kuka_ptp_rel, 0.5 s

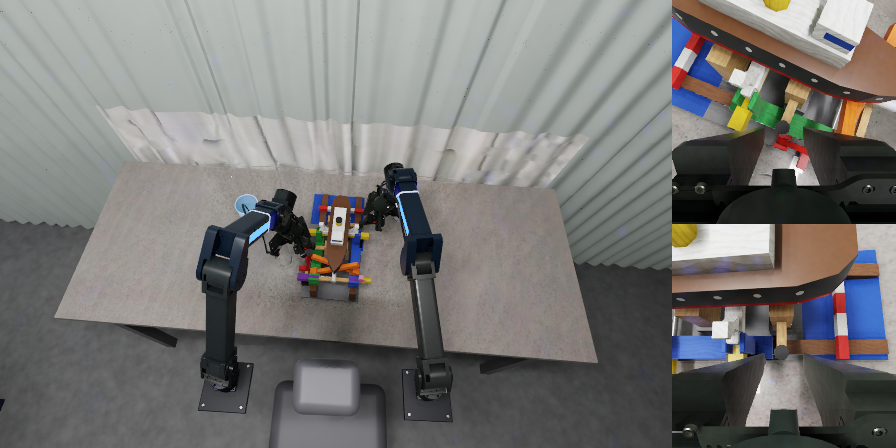R joints 8 162 152 -77 -30 102, 512 -98 118, -5 50 -86, 99 -5 -9, 37. L joints -13 123 84 -36 25 -128, 413 77 129, 8 -47 -88, -94 -34 10, 39. Camera -82 -27 1173, 47 2 -88, 4 -100 0

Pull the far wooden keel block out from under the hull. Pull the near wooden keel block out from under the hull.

R: PTP_REL {A1 0.21, A2 -0.68, A3 -2.95, A4 2.28, A5 0.01, A6 0.23}
R: GRIP(37.7)
L: PTP_REL {A1 -0.08, A2 0.73, A3 -0.46, A4 1.24, A5 0.03, A6 -0.06}
L: GRIP(40.1)
